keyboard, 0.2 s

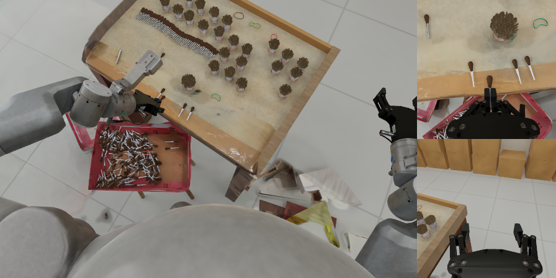R 438 593 297, 26 27 93, 96 -1 -27, 69. L -148 744 362, 37 83 43, 77 -1 -64, 1. Camera 791, 0 95 32, 100 0 0

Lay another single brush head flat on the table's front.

L> d5 f5 w7 q2 x1
